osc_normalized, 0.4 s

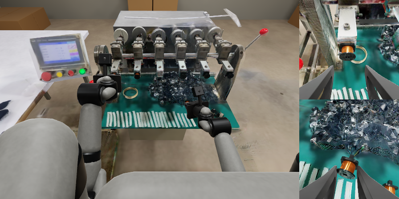R 560 -134 89, 84 24 -48, 28 -96 0, 27. L 569 216 233, 88 0 -48, -1 -100 0, 44. Base. Camera 63 58 629, 70 0 -71, 0 -100 0

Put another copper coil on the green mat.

[-0.010, -0.098, -0.225, -0.013, 0.030, -0.016, 0.50, 0.000, 0.000, 0.000, 0.000, 0.000, 0.000, 0.02, 0.000, 0.000, 0.000]
